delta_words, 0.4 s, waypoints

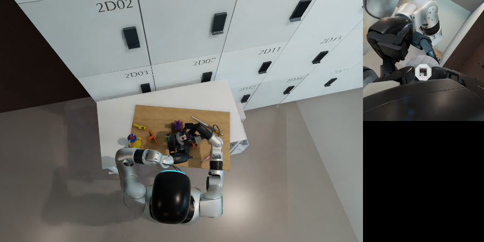R 21 966 296, -89 0 -45, -39 -50 77, 21, tips -27 71 135, -26 98 126, -55 42 57. L -12 983 289, -10 18 98, 51 85 -10, 56, tips 31 49 129, 35 116 129, 56 43 50. Camera 1181, 1 93 36, 100 -1 0

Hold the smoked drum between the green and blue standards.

R right 0 cw 1 open 13t500497501i499502501 L right 1 near 1 tipaway 0 close 44
